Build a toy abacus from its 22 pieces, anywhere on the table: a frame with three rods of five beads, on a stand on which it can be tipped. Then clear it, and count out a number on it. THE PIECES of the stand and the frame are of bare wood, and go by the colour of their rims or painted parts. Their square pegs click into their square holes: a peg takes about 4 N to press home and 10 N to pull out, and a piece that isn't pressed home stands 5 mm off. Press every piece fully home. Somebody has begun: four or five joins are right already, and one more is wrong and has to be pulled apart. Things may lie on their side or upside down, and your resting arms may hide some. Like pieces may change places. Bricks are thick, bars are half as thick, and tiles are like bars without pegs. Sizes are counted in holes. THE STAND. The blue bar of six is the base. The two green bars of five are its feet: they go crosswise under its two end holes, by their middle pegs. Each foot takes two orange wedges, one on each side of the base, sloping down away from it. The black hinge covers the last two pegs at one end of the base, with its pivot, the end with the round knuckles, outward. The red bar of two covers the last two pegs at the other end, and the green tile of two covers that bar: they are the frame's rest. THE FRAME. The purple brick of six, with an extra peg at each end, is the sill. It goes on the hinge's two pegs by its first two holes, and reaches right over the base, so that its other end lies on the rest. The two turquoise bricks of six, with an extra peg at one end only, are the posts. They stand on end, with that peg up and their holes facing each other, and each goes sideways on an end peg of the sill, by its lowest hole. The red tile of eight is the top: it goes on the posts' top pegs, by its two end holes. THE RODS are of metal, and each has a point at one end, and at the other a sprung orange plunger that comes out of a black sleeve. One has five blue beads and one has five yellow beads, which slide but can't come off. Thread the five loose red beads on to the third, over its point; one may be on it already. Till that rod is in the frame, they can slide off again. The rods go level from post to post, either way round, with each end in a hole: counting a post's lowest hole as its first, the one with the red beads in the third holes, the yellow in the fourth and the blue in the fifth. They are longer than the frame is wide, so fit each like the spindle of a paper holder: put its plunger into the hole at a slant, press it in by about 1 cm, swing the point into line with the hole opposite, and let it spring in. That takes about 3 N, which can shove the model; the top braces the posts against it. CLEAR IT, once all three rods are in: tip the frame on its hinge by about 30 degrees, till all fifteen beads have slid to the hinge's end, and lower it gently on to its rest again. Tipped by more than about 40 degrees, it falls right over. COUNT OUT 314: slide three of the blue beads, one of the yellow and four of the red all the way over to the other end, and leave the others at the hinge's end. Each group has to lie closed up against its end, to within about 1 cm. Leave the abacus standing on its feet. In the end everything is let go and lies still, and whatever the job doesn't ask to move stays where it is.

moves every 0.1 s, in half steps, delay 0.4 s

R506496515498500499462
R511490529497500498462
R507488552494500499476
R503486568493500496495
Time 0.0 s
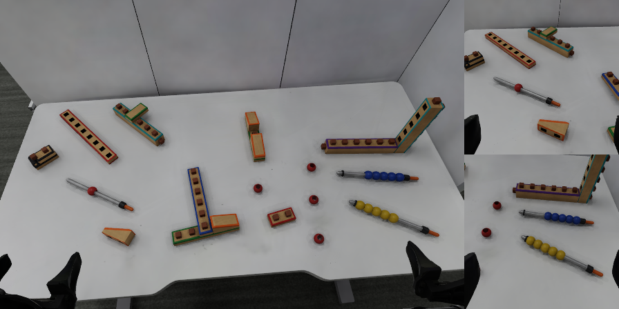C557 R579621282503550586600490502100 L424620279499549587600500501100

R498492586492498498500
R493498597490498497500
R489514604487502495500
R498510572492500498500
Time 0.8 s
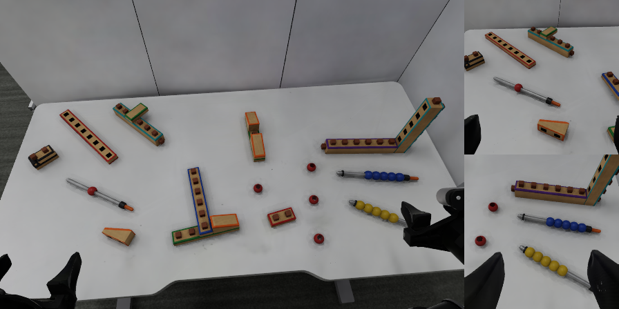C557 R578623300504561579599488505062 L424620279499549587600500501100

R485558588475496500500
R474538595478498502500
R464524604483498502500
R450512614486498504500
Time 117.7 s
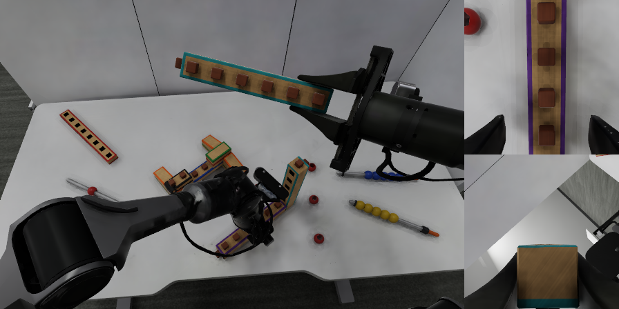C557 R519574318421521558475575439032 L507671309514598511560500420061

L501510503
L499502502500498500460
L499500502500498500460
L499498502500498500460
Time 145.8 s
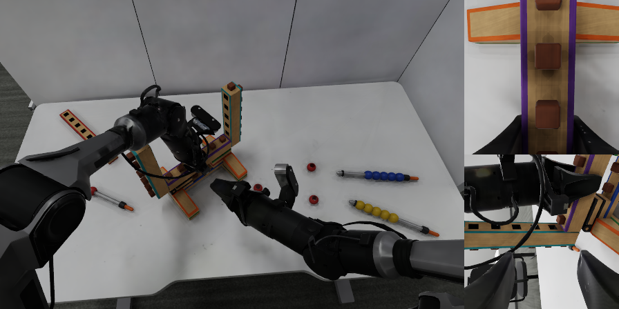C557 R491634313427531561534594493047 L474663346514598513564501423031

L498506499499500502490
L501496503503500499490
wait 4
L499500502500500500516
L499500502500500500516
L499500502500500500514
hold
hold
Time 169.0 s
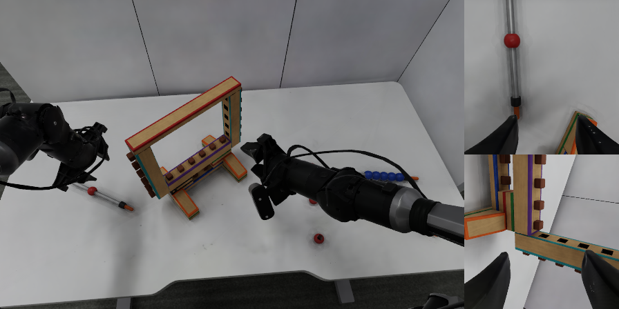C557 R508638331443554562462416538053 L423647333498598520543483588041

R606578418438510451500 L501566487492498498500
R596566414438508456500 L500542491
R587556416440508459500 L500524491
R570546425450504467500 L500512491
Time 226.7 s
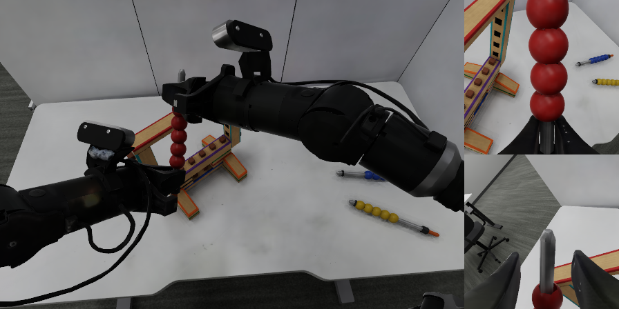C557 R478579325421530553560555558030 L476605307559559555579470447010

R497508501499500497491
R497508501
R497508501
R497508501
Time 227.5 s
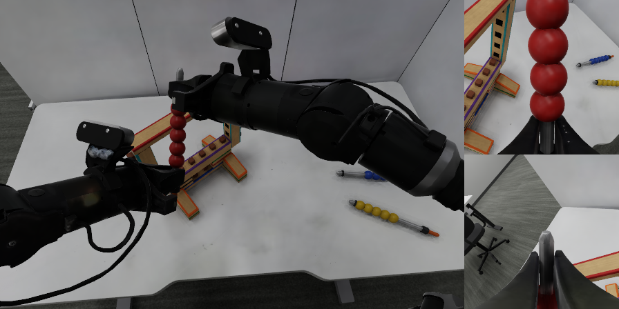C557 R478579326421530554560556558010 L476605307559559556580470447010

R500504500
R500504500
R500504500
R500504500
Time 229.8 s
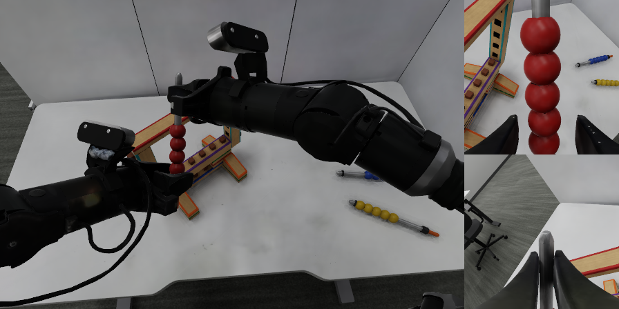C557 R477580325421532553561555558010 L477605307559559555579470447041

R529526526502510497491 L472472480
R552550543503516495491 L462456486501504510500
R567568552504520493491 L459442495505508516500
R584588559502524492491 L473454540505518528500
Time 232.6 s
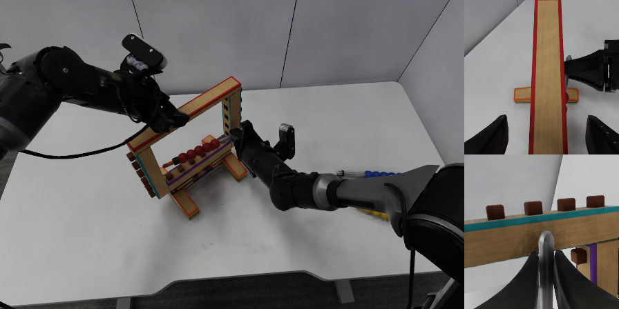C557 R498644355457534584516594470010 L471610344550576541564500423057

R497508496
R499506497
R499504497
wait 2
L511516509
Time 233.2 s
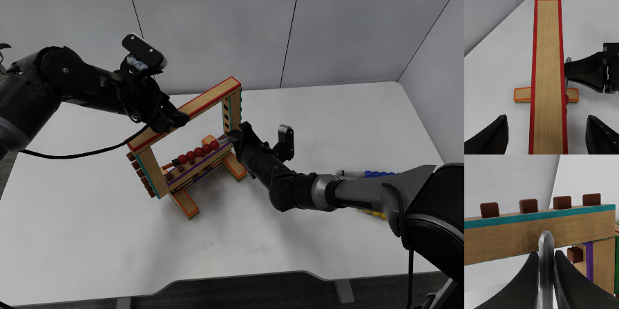C557 R498644354457534583516594470010 L471610344550576541564500423057

L522532517
L528544523
L529552521
L518540513
L509524505
L503512499497500501460
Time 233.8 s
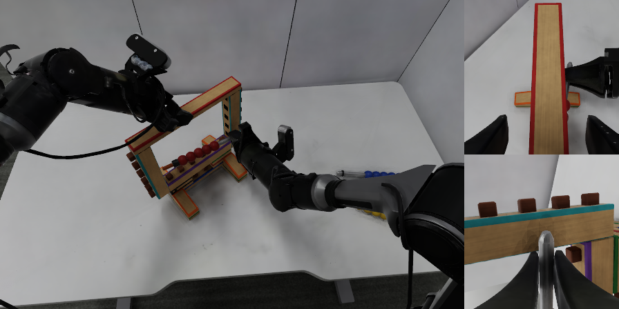C557 R498645354457535583516594469010 L473611345550575543564501423057

L501510498497500501460
L501510498497500501460
L501508498497500501470
L501508498497500501470
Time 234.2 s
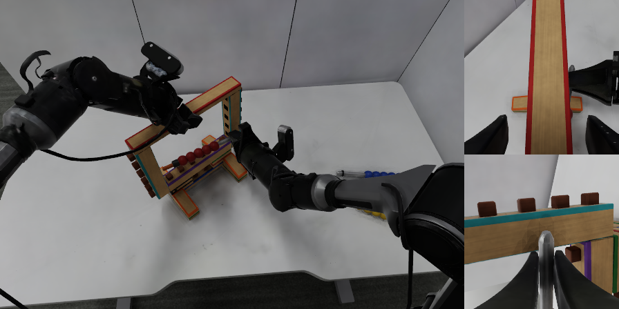C557 R498645354457535583517594469010 L476616348550576542564501423050

L501508498497500501470
L501508498
L500506500
L500506500
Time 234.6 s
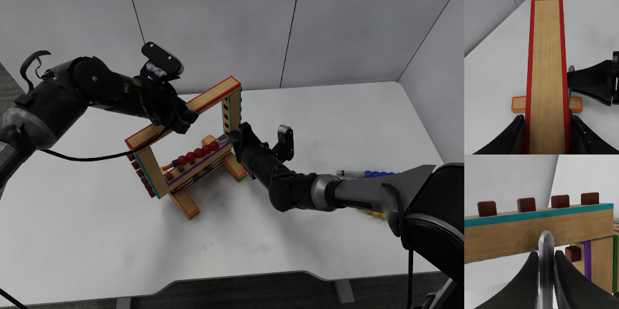C557 R498645354456535583517594469010 L476616348550576542564501423031

L499506497
L498506499
L500506500
L500506500
L501504498
L500504500
L498504499
L498504499
L500504500
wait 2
R497500498498498499491
R491500495
R489498496
R488492498
R489490499
R489490499
R486490497
R481490496
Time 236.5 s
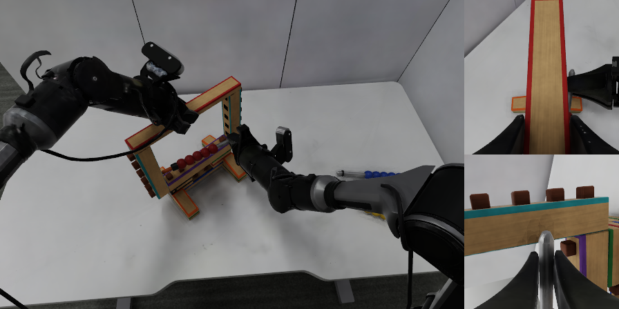C557 R497646353456537582518593468010 L476616348550576542564501423031

R473492491
R465494489502496501491
R465498489
R468498491
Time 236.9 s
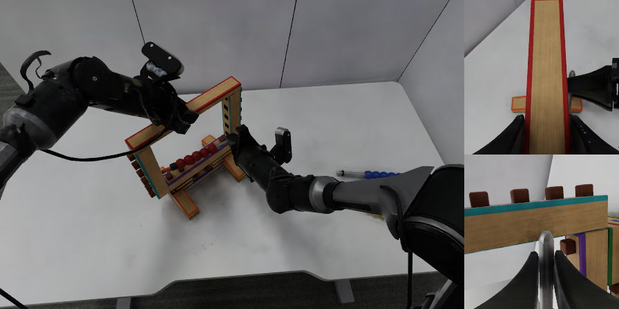C557 R496646353457537582517593467010 L476616348550576542564501423031

R473496491
R478496494
R483496497
R484494496503494499491
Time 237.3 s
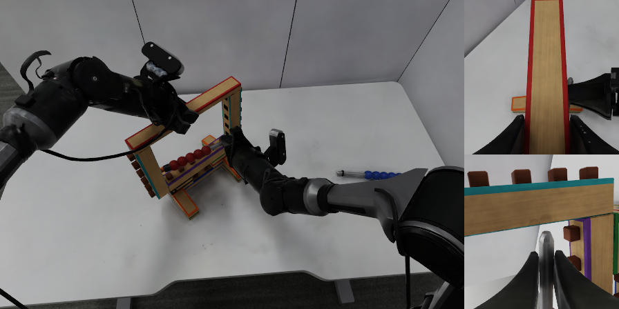C557 R493645351456537582517593467010 L476616348550576542564501423031

R484494496503494499491
R484494496
R486496497
R487496495
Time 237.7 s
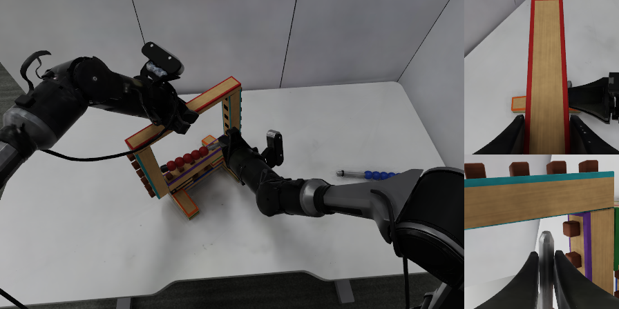C557 R492645351456537582517593467010 L476616348550576542564501423031

R490496497
R493498496
R495498497
R495498497
R492498502502494501491
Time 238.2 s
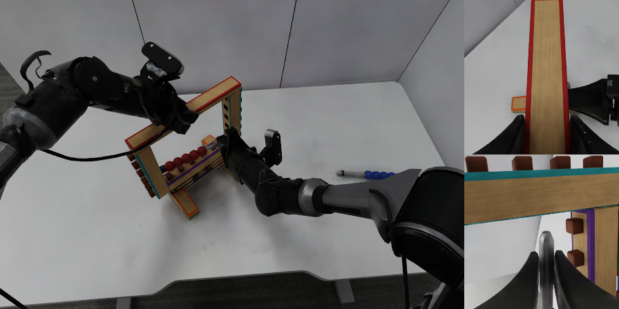C557 R491645351455536582517593468010 L476616348550576542564501423031

R490498510503490502491
R488498514502486501491
R485500514500484500491
R485502514498484499491
R485502514497484501491
R486504513497486501491
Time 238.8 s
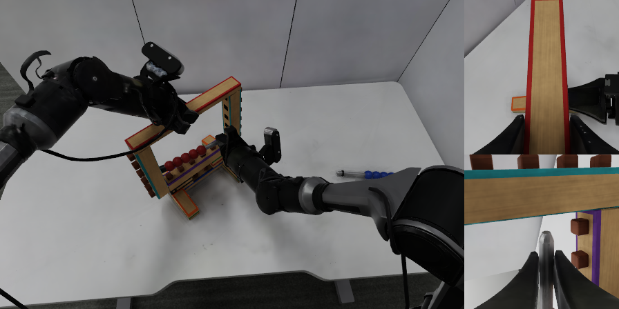C557 R490645352453535581518594470010 L476616348550576542564501423031

R487504511497486501491
R490504506497490501491
R494504503497494501491
R504502505
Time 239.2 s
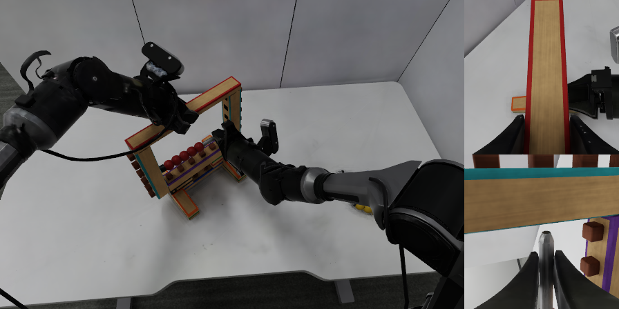C557 R488644355446535577521594473010 L476616348550576542564501423031

R513500510
R518502513
R522502515
R516502509
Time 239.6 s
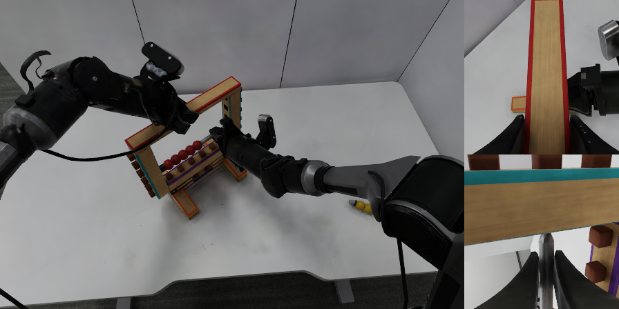C557 R486645357442535573523594473010 L476616348550576542564501423031

R513502505
R510500503
R510500503
R511502504
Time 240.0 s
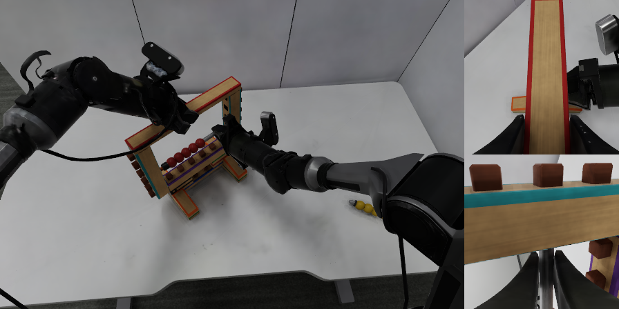C557 R488645358441535573523594473010 L476616348550576542564501423031

R511500504
R510502503
R510500503
R508500502
R506500501
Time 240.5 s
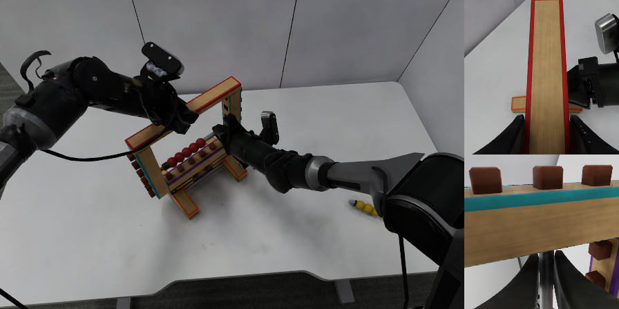C557 R488645358441535572523594473010 L476616348550576542564501423031

R503500502
hold
hold
hold
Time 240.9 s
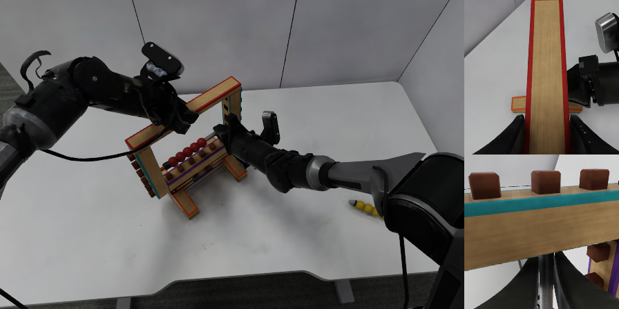C557 R489645359441536573523593473010 L476616348550576542564501423031

hold
R502500501502500501514
R502500501502500501512
R502498501502500501509
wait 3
R505494482
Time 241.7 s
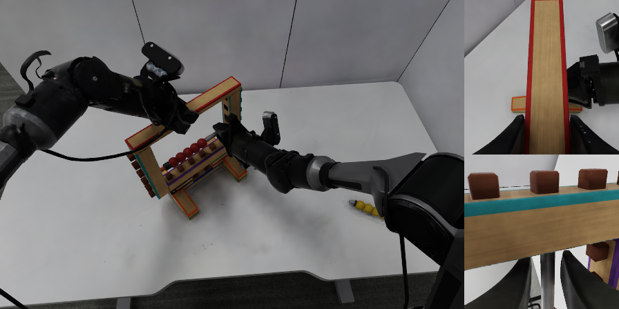C557 R489645358441535573522594472021 L476616348550576542564501423031

R511486465498498499500
R532480447499498493500
R550478436500500488500
R590500459505498462500
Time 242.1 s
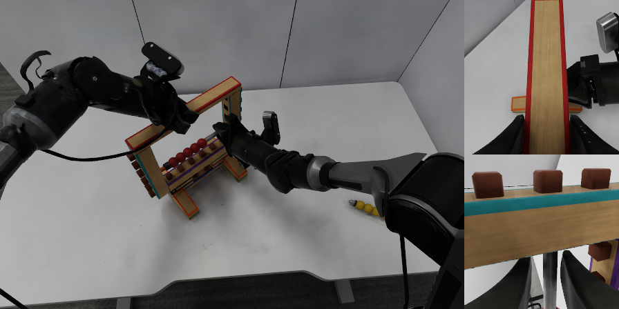C557 R489644358441535573522594473021 L476616348550576542564501423031

R622524484509498439500
R639546505511492419519
R646556514512488410519
R645560511505480409510
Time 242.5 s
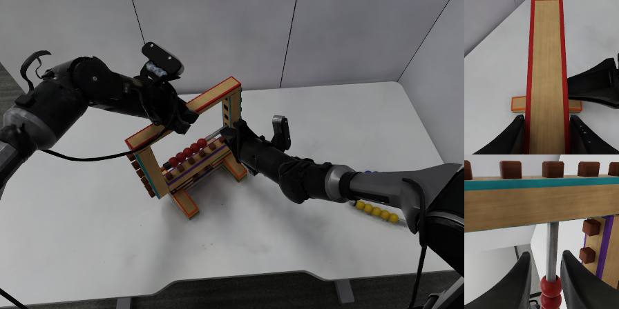C557 R495640350441536572526593475021 L476616348550576542564501423031

R646560506501476409500
R645558499495472410500
R646558490491466410500
R644554480486462414500
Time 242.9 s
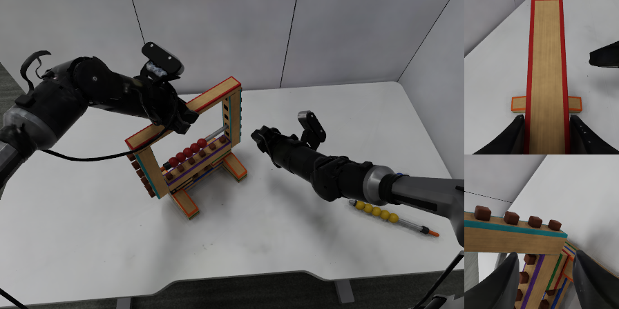C557 R516644350455551573562577484040 L476616348550576542564501423031

R644552473480458418500
R643548461474452423500
R639544452470450430500
R631536443467446440500
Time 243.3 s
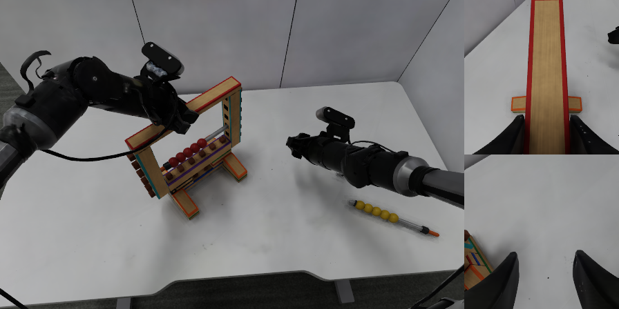C557 R540652351473569567592539497040 L476616348550576542564501423031

R628530436464444445500
R621526424460440452500
R617524414457438458500
R607520404455436466500
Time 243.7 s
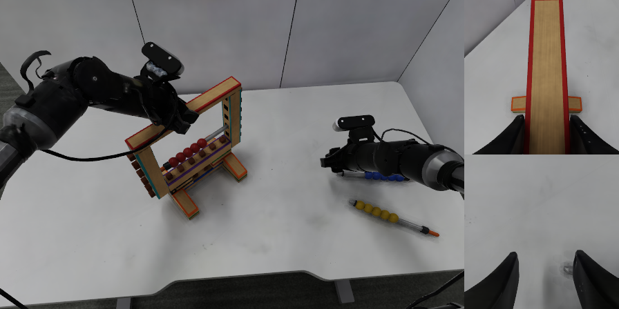C557 R563660345490584553598499520040 L476616348550576542564501423031

R602518397452434471500
R586514397453436481500
R572512396455440491500
R555512407462448499500
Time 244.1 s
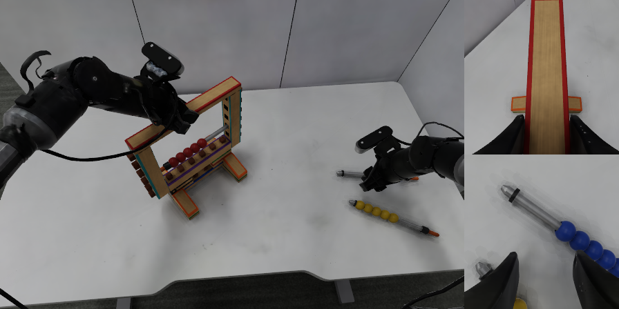C557 R583664333500594533583482552040 L476616348550576542564501423031

R543514416466454504500
R523526442477470503500
R510538462485482503500
R501534478489492503500
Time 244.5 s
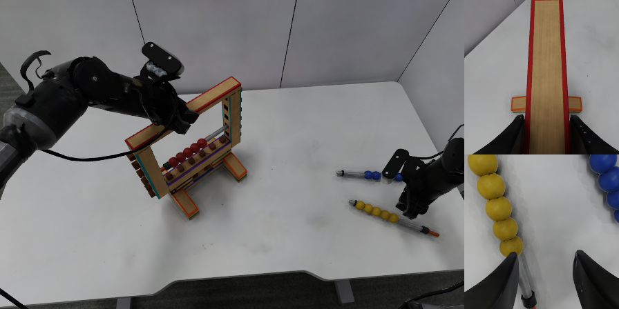C557 R598666318503599512558489581040 L476616348550576542564501423031

R501522487494498503500
R500512491495500504500
R499508490494500503500
R496508491494500503500
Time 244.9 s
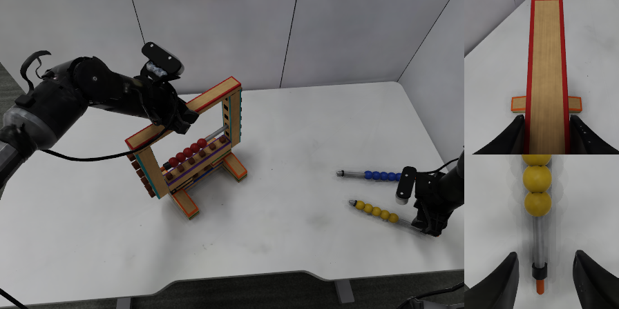C557 R602669310501600502544498590040 L476616348550576542564501423031

R496508491494502503500
R497506494
R498504495
R497502496
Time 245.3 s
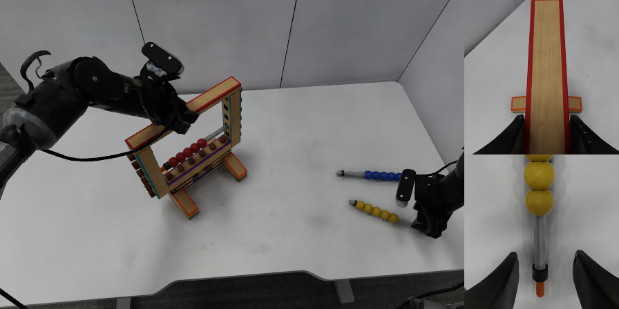C557 R603670310501600502543498590040 L476616348550576542564501423031

R497500496
hold
hold
hold
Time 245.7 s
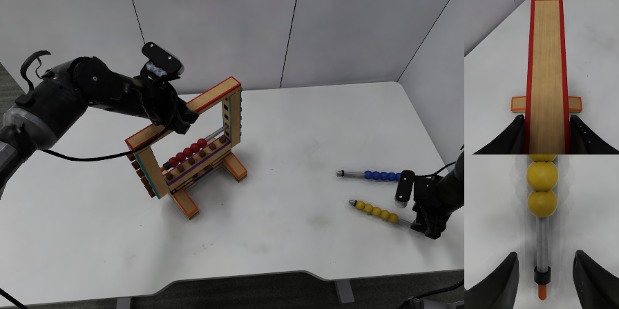C557 R603671310501600501543499590040 L476616348550576542564501423031

hold
hold
hold
R500520500
R498540499
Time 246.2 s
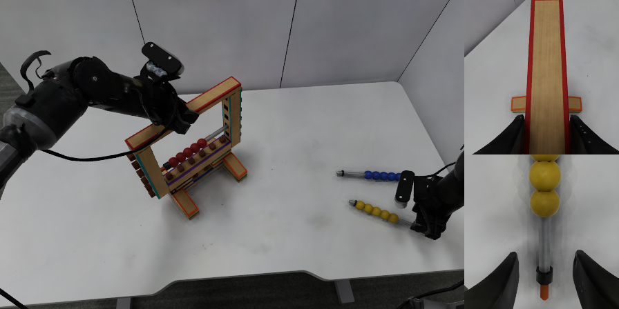C557 R602671309500600500543500590040 L476616348550576542564501423031

R500552500
R502550505
R502532508
R503516506
R503506506505500498460
R503502504503498499460
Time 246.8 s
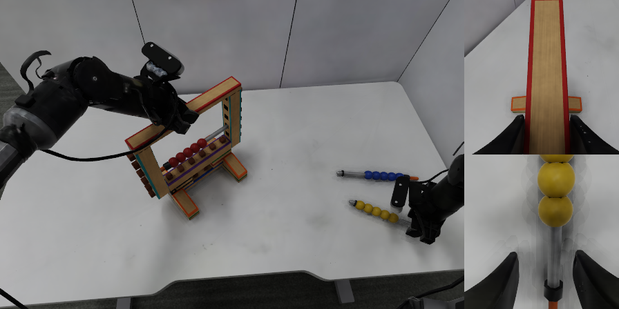C557 R601677308499600497543503590040 L476616348550576542564501423031

R503502504503498499476
R503502504503500499490
R503502504503500499490
R503502504503500499490
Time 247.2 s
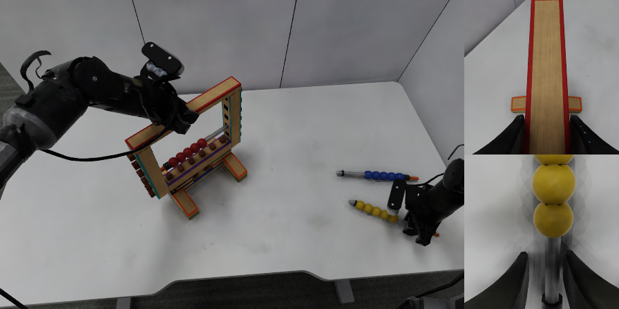C557 R602679308499600499544502590018 L476616348550576542564500423031

hold
hold
hold
hold
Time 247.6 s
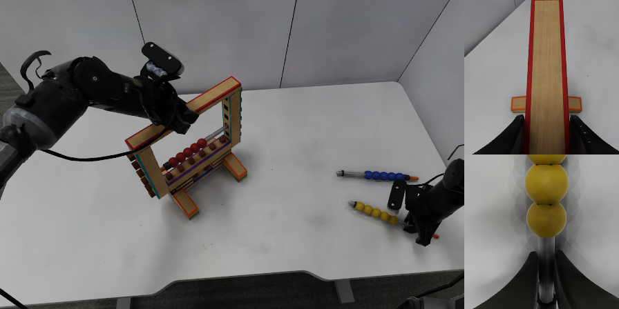C557 R602679308499600499544502590011 L476616348550576542564500423031

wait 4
R501476503500500500490
R499454502
R487440536510486494490
R473436568521476491490
R447446606535462487491
R427456626542454487490
R405460637548450488490
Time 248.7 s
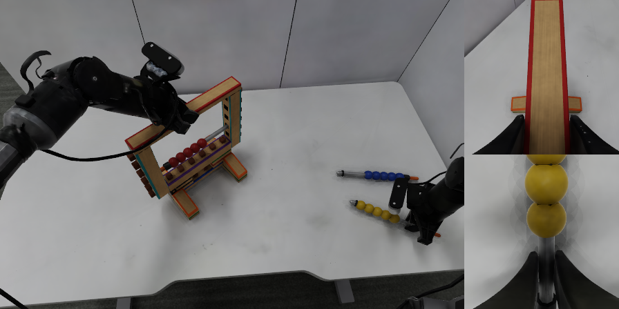C557 R602677309500600500543500590011 L476616348550576542564500423031

R392456639552450490490
R375456627551452494490
R364456616551452499490
R350452599551454503490
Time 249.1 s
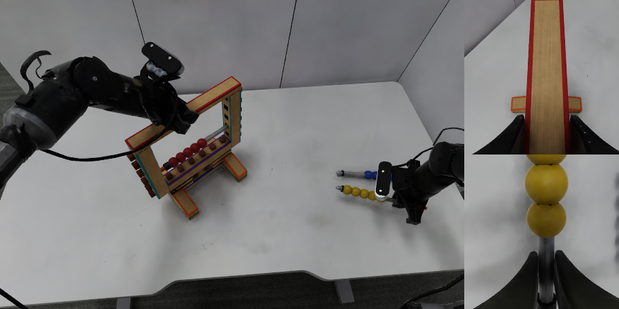C557 R593670323503599515524484596011 L476616348550576542564500423031

R341448587550454505490
R332444570548454509490
R327440559548456513490
R322436540546456517490
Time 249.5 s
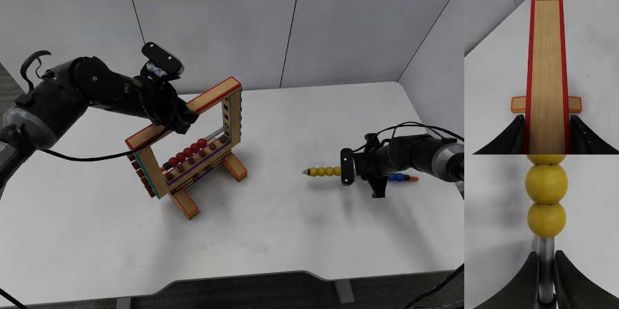C557 R573666342498591541496459591011 L476616348550576542564500423031

R320432527545458518490
R318428510543458522490
R318424496542458524491
R324422474540460527491
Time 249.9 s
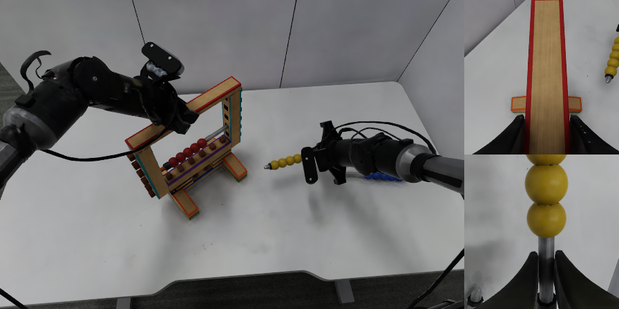C557 R547660351481579559475438575011 L476616348550576542564500423031

R330420459537460528490
R343422448534462529490
R357424445530464528491
R371428455525468528490
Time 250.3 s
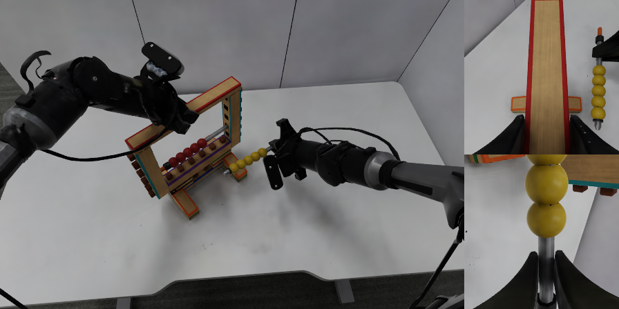C557 R519652351458563566466422553011 L476616348550576542564500423031

R382432465522470526491
R416446499514480520491
R449460526508490514490
R474468538506496510491
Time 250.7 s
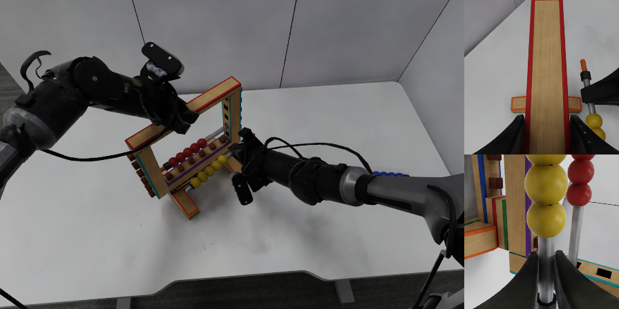C557 R495644343438546563467411532011 L476616348550576542564500423031

R487472536504500509491
R490476529503500506491
R492476523503500506491
R491476516502500505491
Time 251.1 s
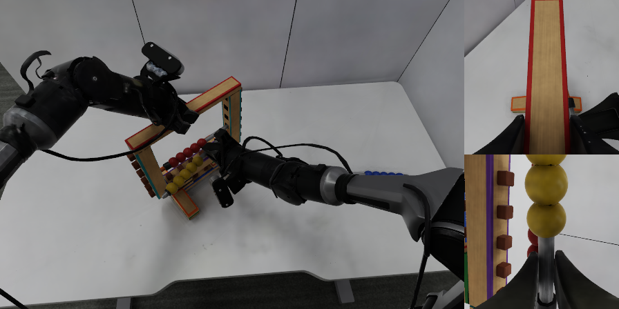C557 R483640342428538558470407523011 L476616348550576542564500423031

R494476510502500505490
R494478506502500505491
R494478506502502505491
R494478506502502505491
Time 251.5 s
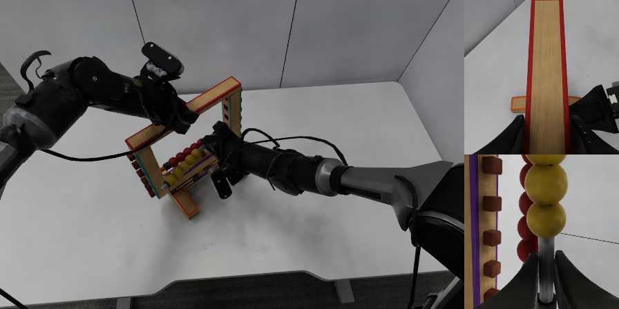C557 R482640346428537558471407522011 L476616348550576542564500423031

R494478506
R495482504
R496486503
R498490499
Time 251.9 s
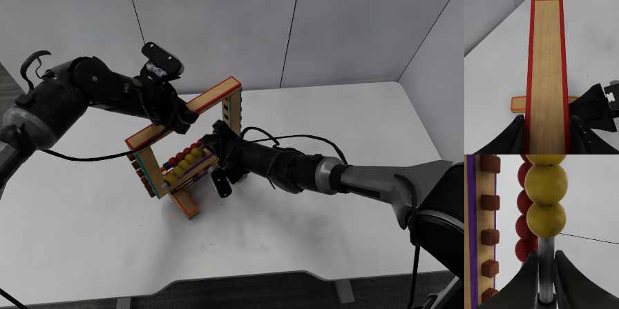C557 R482640347428537558471407522011 L476616348550576542564500423031

R498492499
R498494499
R498496499
R498496499
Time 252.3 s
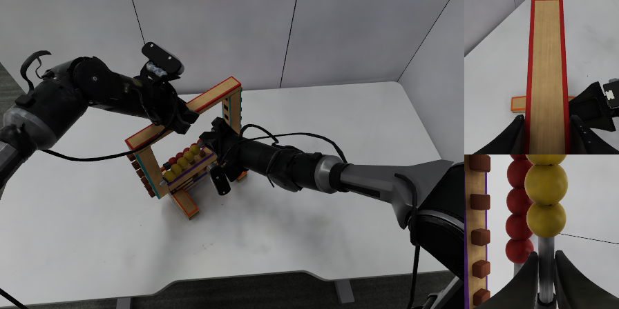C557 R481638347427536559472407522011 L476616348550576542564500423031

hold
hold
hold
hold
hold
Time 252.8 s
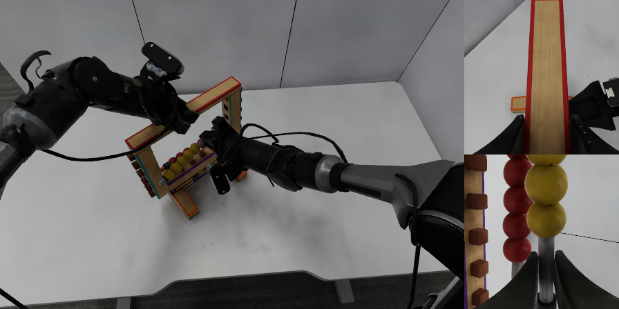C557 R481638348427535559472406522011 L476616348550576542564500423031

R501498503501500503490
R500494504503502504490
R501494507
R502496508
R504496509
R506498510
R508498514
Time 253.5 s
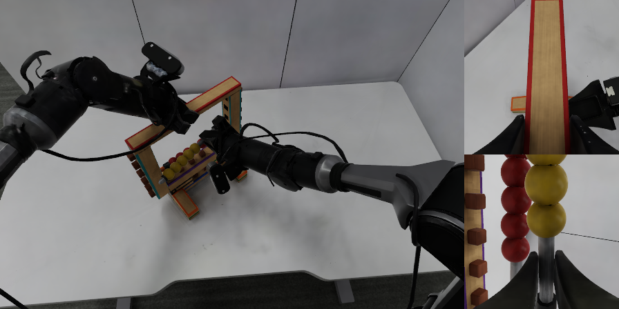C557 R481637348428535559473406523011 L476616348550576542564500423031

R510498515
R513500519
R517502523
R518502526503500499491
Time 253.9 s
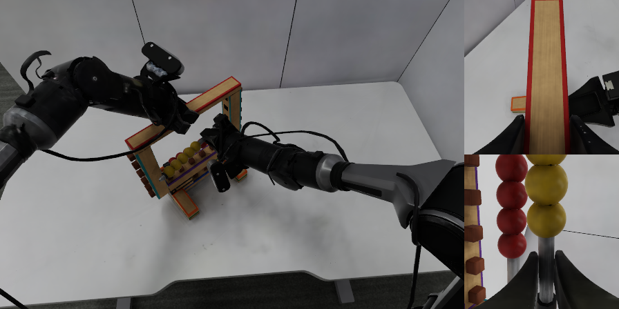C557 R482637349428534560474406523011 L476616348550576542564500423031

R518504526
R513504521
R514504520
R512504516
